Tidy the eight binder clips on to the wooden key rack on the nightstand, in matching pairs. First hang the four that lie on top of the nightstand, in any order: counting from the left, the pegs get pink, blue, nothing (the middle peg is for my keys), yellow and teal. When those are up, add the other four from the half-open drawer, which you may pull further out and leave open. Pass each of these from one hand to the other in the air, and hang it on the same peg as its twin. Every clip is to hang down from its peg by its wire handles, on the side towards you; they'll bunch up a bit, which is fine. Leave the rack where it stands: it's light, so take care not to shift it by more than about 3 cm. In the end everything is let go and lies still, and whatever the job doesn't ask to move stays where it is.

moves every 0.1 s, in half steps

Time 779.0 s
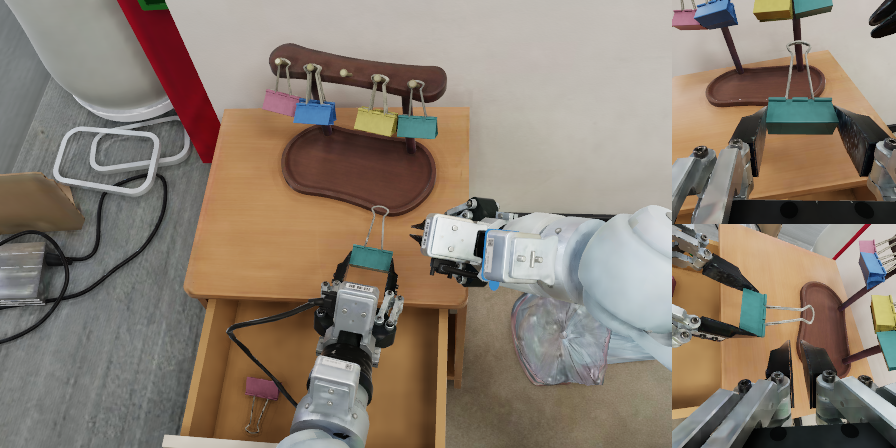C560 R494671344441561552520448583009e591613232 L482684343518530594597511478050e385675240

R556536398449484481510e503480490 L507490516504502496490
R548556403442482478510e479492515 L514480531507502490490
R539560421447486479515 L522460563513500483490
R532558432453488481510 L531444584517500479490
R527544456467492486506 L530434598519500477490
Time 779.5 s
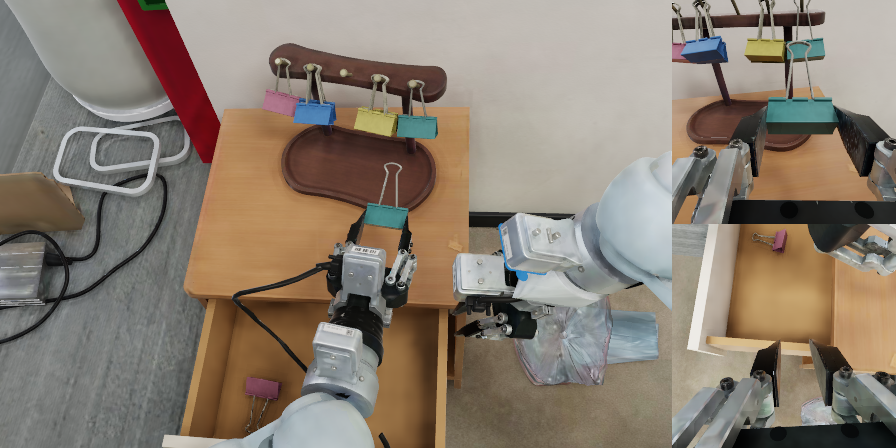C560 R505683318449586508500490600024e586609234 L487677353523520595597503476050e389675243

R518530475479496491500 L528438600519500477490
R511514491492498497500 L524442595515500481490
R504508500 L522446589511500485490
R502504502 L517448575507498492490e556494525
L512456563e552492523
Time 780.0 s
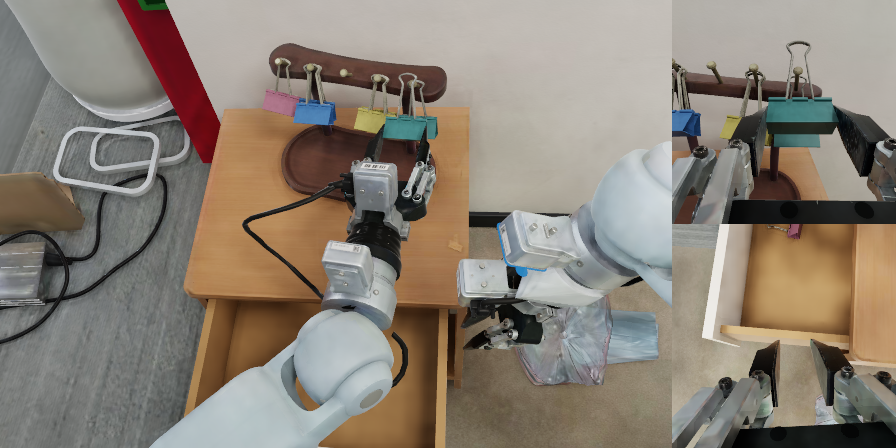C560 R507687315453588500498499600025e583609236 L496661376526504597596491475050e403673251

L509474544
L502480530
L501494514
Re494492500 L500498506
Re494490500
